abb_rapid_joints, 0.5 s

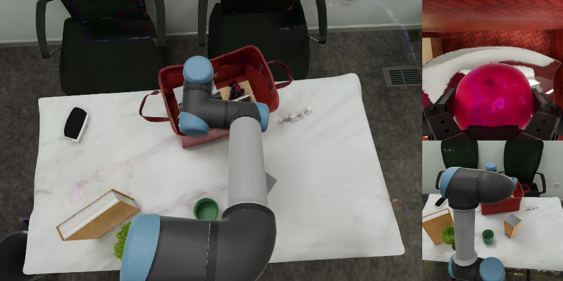R joints -192 -68 101 -123 -90 -202, 601 12 105, 0 0 -100, -18 98 0, 73. Camera 205 34 1104, 28 -4 -96, -12 -99 1
MoveAbsJ [-191.7,-67.8,101.3,-123.1,-90.2,-202.2], vmax, fine, tool0;
g_MoveTo 72.9;

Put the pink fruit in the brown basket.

MoveAbsJ [-191.7,-67.0,102.2,-124.8,-90.3,-202.3], vmax, fine, tool0;
g_MoveTo 33.0;
